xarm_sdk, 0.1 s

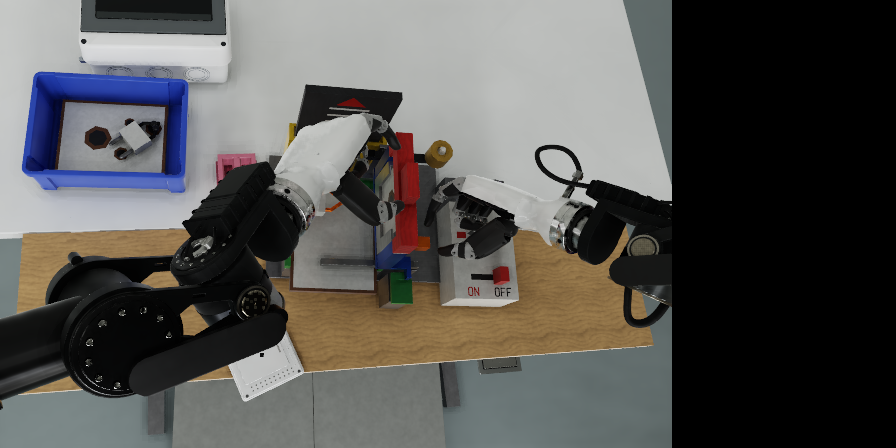R 339 -43 123, -33 88 -34, 94 31 -12, 31, tips -112 113 151, -125 168 165, -106 114 121, -122 112 104, -143 110 95. L 377 35 228, -4 -94 -34, 100 -4 -1, 60, tips 47 99 186, 50 191 196, 52 125 145, 71 129 131, 93 133 126. Camera 153 203 774, 29 -17 -94, -4 -98 17
right.set_servo_cartesian([338.9, -42.6, 123.3, -160.1, -68.8, 89.3])
right.set_gripper_position(285)
right.move_thumb(-111.8, 113.4, 151.5)
right.move_index(-124.7, 168.0, 165.3)
right.move_middle(-106.3, 114.1, 121.0)
right.move_ring(-122.1, 112.1, 104.3)
right.move_little(-143.5, 110.1, 95.4)
left.set_servo_cartesian([376.7, 34.8, 227.9, -178.6, 70.4, 89.3])
left.set_gripper_position(527)
left.move_thumb(47.0, 99.4, 186.3)
left.move_index(49.6, 191.2, 196.0)
left.move_middle(52.3, 124.7, 144.6)
left.move_ring(70.6, 129.5, 131.2)
left.move_little(92.7, 133.2, 125.8)

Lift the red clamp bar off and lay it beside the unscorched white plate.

right.set_servo_cartesian([335.3, -34.5, 121.1, -159.6, -68.9, 88.8])
right.set_gripper_position(334)
right.move_thumb(-111.7, 113.6, 151.4)
right.move_index(-124.6, 167.3, 165.3)
right.move_ring(-122.0, 112.1, 104.2)
left.set_servo_cartesian([376.9, 35.0, 228.1, -178.6, 70.4, 89.2])
left.set_gripper_position(516)
left.move_thumb(47.0, 99.7, 186.3)
left.move_index(49.6, 191.0, 196.1)
